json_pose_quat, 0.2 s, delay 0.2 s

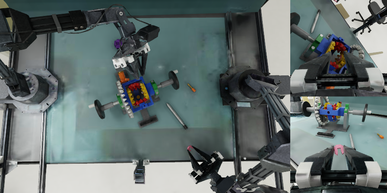R -269 -213 72, 78 62 -5, 62 -78 1, 22. L 20 -2 190, -78 -32 -54, -61 57 54, 27. Camera -161 -10 797, 16 -2 -99, -2 -100 2
{"right": {"position": [-0.269, -0.213, 0.072], "rotation": [0.226, -0.683, -0.242, -0.651], "gripper": 0.022}, "left": {"position": [0.020, -0.002, 0.190], "rotation": [0.473, 0.456, -0.750, -0.074], "gripper": 0.027}}

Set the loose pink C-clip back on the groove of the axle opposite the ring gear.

{"right": {"position": [-0.269, -0.216, 0.072], "rotation": [0.226, -0.680, -0.238, -0.656], "gripper": 0.011}, "left": {"position": [0.010, -0.009, 0.199], "rotation": [0.474, 0.472, -0.740, -0.073], "gripper": 0.022}}
